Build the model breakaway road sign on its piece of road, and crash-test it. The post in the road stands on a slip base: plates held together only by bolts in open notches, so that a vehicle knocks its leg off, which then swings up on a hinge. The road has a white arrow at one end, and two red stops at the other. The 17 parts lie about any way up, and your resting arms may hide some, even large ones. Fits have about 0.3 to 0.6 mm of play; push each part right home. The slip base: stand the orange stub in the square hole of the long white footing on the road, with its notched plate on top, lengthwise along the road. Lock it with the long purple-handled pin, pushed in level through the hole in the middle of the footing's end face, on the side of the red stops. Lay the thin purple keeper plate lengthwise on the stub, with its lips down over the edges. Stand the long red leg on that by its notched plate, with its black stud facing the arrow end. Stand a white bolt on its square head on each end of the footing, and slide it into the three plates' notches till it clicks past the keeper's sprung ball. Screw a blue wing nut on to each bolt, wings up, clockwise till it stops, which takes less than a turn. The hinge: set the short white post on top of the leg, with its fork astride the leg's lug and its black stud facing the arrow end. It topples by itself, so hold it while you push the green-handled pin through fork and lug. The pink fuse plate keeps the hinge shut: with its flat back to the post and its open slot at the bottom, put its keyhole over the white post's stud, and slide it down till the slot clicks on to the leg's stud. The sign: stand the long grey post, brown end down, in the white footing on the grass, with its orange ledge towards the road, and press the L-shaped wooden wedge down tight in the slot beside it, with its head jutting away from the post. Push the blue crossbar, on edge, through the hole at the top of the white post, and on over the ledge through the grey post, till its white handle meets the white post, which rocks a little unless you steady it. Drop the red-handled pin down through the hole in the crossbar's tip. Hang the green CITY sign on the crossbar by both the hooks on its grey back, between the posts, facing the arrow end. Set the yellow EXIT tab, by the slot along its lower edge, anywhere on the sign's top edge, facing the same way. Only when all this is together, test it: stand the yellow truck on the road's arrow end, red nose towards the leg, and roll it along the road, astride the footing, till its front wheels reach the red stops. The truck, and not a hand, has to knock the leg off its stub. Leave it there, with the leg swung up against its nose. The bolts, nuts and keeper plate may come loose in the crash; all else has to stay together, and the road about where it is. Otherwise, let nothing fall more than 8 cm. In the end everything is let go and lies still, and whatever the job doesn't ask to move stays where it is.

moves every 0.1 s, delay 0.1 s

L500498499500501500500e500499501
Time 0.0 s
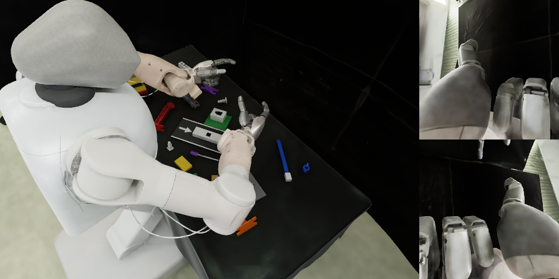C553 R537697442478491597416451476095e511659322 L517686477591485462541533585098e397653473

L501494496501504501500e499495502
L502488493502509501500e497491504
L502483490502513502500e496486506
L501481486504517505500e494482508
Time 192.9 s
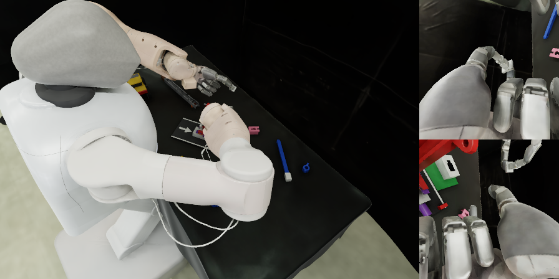C553 R520698427486536592462412529041e518627317 L518684451583511446520586547040e397635478

R512492506502495487500e500496504
R515490508502494483500e500495505
R516487510503492480500e500494506
R516485511503490477500e500492507
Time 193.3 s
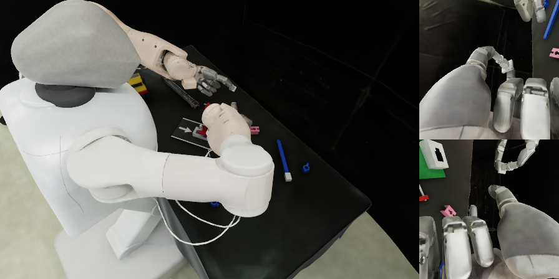C553 R525694430486537592441422522041e518625319 L518684451583511446520586547040e397635478

R514482512503489475500e500491508
R512479513503488474500e500491508
R509478514503486472500e499490508
R505478514503484471500e499490509
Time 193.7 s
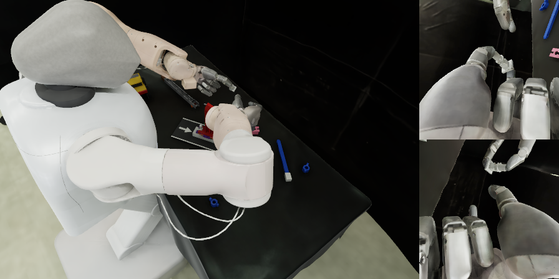C553 R531685436485538591414450506041e518622322 L518684451583511446520586547040e397635478

R501479513502483471500e499489508
R497480512502483471500e498489508
R494483511501482472500e498489508
R492486509500482472500e498488508
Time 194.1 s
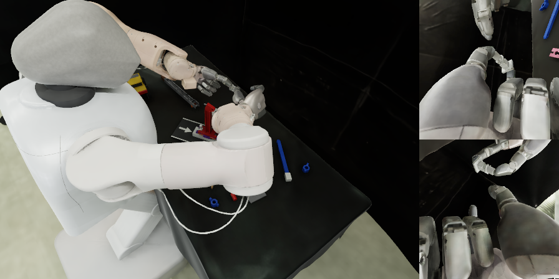C553 R531677441479543588402492481041e517617325 L518684451583511446520586547040e397635478

R489489506499482473500e497488508
R488492504499482475500e497489506
R488496502498483477500e497490506
R489500500497484479500e497490506
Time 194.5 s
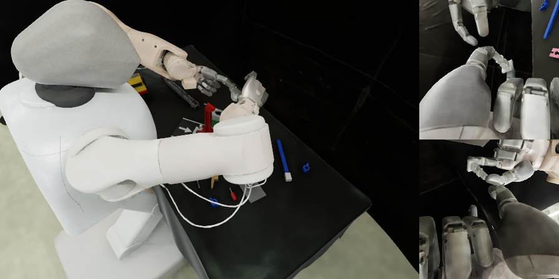C553 R526672443475553581415529455041e516612328 L518684451583511446520586547040e397635478

R491501498497486481500e497491505
R492502497497488484500e498493504
R494503498498491488500e498495503
R496503498498493491500e499496503
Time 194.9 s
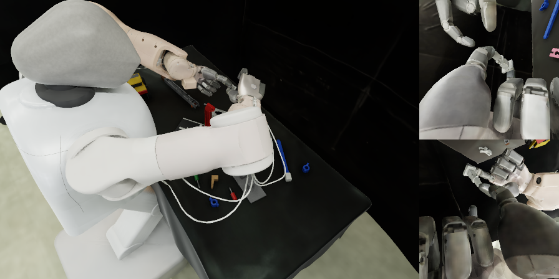C553 R522673442475563574436547439041e515609330 L518684451583511446520586547040e397635478

R498502498499496495500e499497501
Re500499500
hold
hold
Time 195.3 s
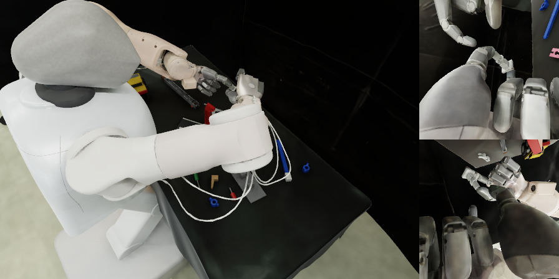C553 R521674442475565572442549435041e515608331 L518684451583511446520586547040e397635478

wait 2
R500500500499500499485
R500500500499500499485
R500500500500500500493
hold
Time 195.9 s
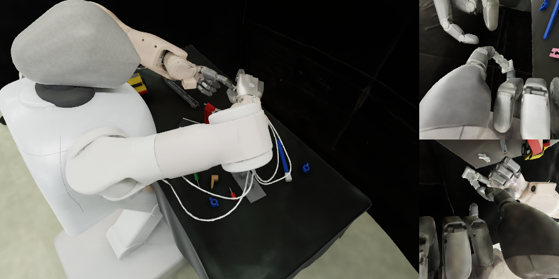C553 R521674442476565572443550435027e515608331 L518684451583511446520586547040e397635478

hold
hold
R500503504500499499500
R499506507
R497506507499499499500
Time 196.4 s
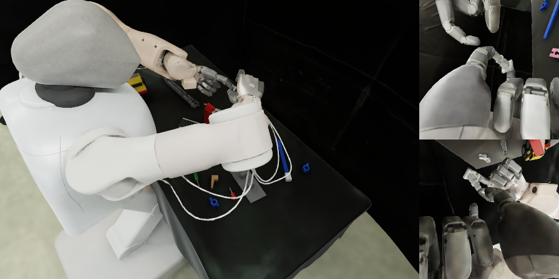C553 R521675443476566571443550435027e515609332 L518684451583511446520586547040e397635478

R498505506499499498500
R499505506e503510500
R499504505500499499500e504513497
R500504503
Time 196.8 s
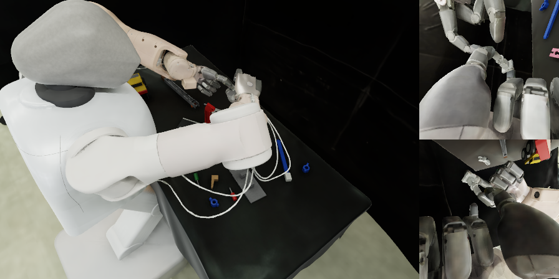C553 R520677445476567570446551433027e515611334 L518684451583511446520586547040e397635478

R499504503
R499504504
R499503504
R499502503e502508497
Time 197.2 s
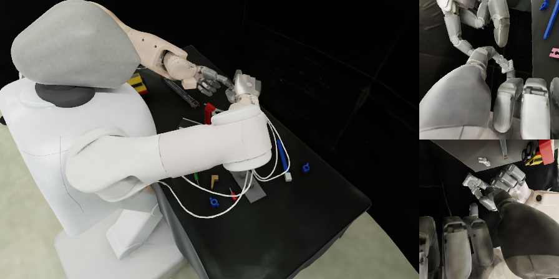C553 R519678447476567570446551433027e516613335 L518684451583511446520586547040e397635478

R500502503e503510496
R501503502
R499503502
R499502503
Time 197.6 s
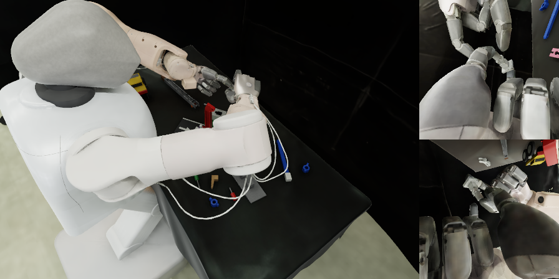C553 R519680448476567570446551433027e517616335 L518684451583511446520586547040e397635478

R500501502
R500501502e502508496
R499502503e502509496
R500503502
